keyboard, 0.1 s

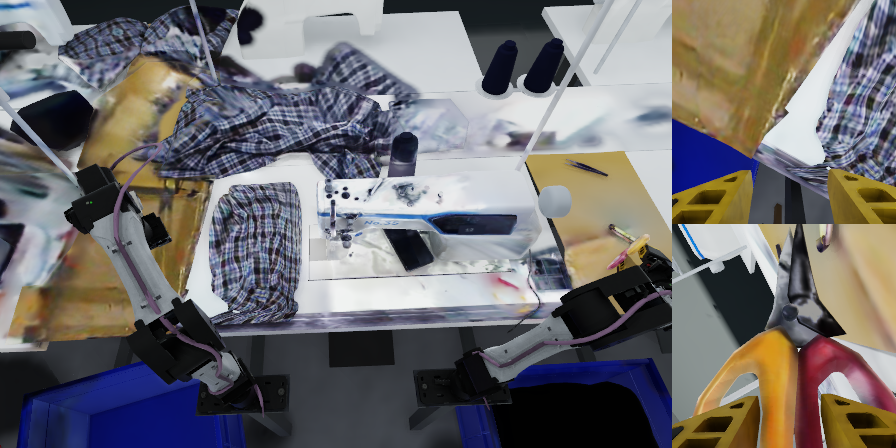R 689 839 449, 15 31 94, -40 89 -23, 31. L -413 716 419, -18 95 27, 85 0 53, 40. Camera 976, -2 84 55, 100 2 0

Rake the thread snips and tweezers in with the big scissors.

R> d5 r1 w14 x31 L> x1
